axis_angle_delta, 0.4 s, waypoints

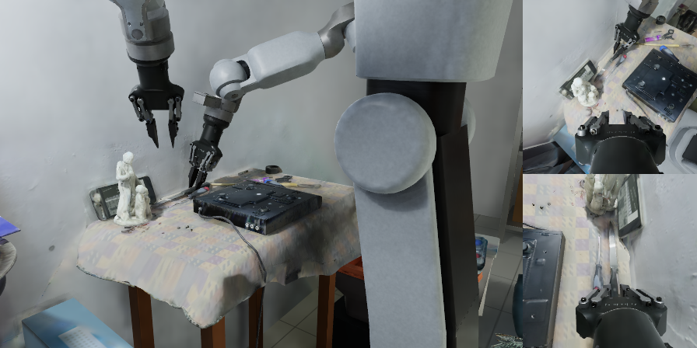R 559 -26 16, 15 34 -93, 99 2 17, 19. L 399 182 190, 27 -32 -91, -76 -65 0, 27. Camera -238 682 352, 60 -75 -27, -78 -63 0

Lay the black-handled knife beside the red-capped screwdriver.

right position: -0.1 0.1 -0.1; rotation: -0.10 0.00 1.00 0.2; gripper: 0.7
left position: 0.0 0.0 0.0; rotation: -0.02 -0.73 -0.68 0.1; gripper: 2.8
